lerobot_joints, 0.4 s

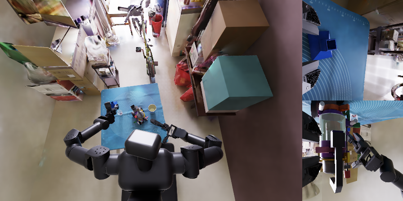R joints -18 -55 75 -99 60 -1 -40, 309 -32 188, 45 89 2, -3 -1 100, 27. L joints -37 63 -77 -95 91 -6 41, 494 367 87, 69 17 -70, 24 -97 0, 50. Camera 74 -34 1341, 35 0 -94, -2 -100 -1
{"right_j1.pos": -18.0, "right_j2.pos": -55.2, "right_j3.pos": 75.2, "right_j4.pos": -99.5, "right_j5.pos": 60.4, "right_j6.pos": -1.4, "right_j7.pos": -39.8, "right_grip.pos": 32, "left_j1.pos": -36.6, "left_j2.pos": 62.8, "left_j3.pos": -77.5, "left_j4.pos": -95.4, "left_j5.pos": 90.9, "left_j6.pos": -5.8, "left_j7.pos": 41.2, "left_grip.pos": 61}

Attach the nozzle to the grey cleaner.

{"right_j1.pos": -18.0, "right_j2.pos": -55.2, "right_j3.pos": 75.2, "right_j4.pos": -99.5, "right_j5.pos": 60.4, "right_j6.pos": -1.4, "right_j7.pos": -39.8, "right_grip.pos": 34, "left_j1.pos": -35.8, "left_j2.pos": 59.0, "left_j3.pos": -76.8, "left_j4.pos": -92.5, "left_j5.pos": 92.5, "left_j6.pos": -8.6, "left_j7.pos": 45.8, "left_grip.pos": 62}
